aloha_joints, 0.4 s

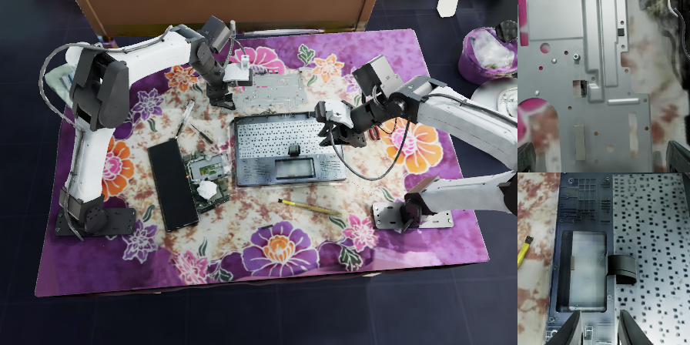R joints 36 70 48 -43 -34 -49, 162 -175 134, -5 66 -75, 100 6 -1, 23. L joints -37 132 106 -49 19 50, 366 58 35, 0 -41 -91, -100 1 0, 78. Camera -222 -11 853, 38 0 -92, -2 -100 -1
[-0.652, 2.305, 1.850, -0.851, 0.337, 0.881, 0.80, 0.632, 1.217, 0.830, -0.744, -0.598, -0.857, 0.23]

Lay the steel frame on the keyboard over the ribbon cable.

[-0.655, 2.315, 1.790, -0.801, 0.307, 0.856, 0.79, 0.632, 1.212, 0.823, -0.739, -0.588, -0.844, 0.23]
